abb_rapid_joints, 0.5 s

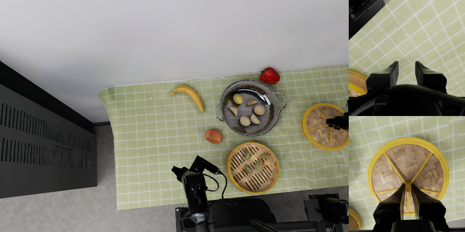R joints -10 98 -66 -2 54 6, 340 -357 99, 14 -2 -99, -19 -98 0, 14. L joints 5 63 -39 -2 65 40, 175 299 131, 9 1 -100, 60 80 6, 29. Camera 179 356 1058, 26 -3 -97, -9 -100 0
T_ROB_R: MoveAbsJ [-10.3,97.6,-65.6,-1.7,53.5,6.0], vmax, fine, tool0;
T_ROB_R: g_MoveTo 13.6;
T_ROB_L: MoveAbsJ [4.7,63.0,-39.3,-1.9,65.2,39.8], vmax, fine, tool0;
T_ROB_L: g_MoveTo 29.5;

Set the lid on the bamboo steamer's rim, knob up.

T_ROB_R: MoveAbsJ [-10.3,96.6,-66.8,-1.4,55.5,5.5], vmax, fine, tool0;
T_ROB_R: g_MoveTo 0.0;
T_ROB_L: g_MoveTo 30.1;
